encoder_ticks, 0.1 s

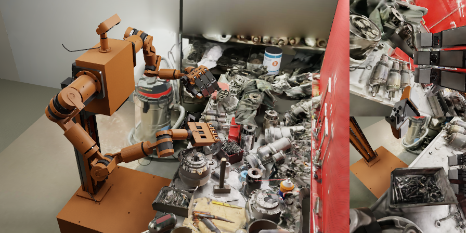R joints 136 -85 -107 -73 58 59 -12, 471 -43 117, -70 7 -71, -71 5 70, 114, tips -129 -32 146, -225 -161 110, -204 -194 105, -176 -220 93. L joints -75 -55 -104 110 -146 -57 -57, 449 310 172, 43 1 -90, 90 -12 43, 22, tips -133 67 122, -118 91 118, -95 117 119, -72 141 108. Camera 915 -1471 1281, -28 78 -56, 94 34 0
3595,1085,830,1222,2702,2717,1912,114,-129,-32,146,-225,-161,110,-204,-194,105,-176,-220,93,1198,1425,867,3296,391,1403,1399,22,-133,67,122,-118,91,118,-95,117,119,-72,141,108

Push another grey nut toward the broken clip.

3578,1086,823,1241,2715,2694,1885,114,-130,-33,146,-225,-161,110,-204,-194,105,-176,-220,93,1198,1425,867,3296,391,1403,1399,21,-133,67,122,-118,90,118,-95,117,119,-72,141,108
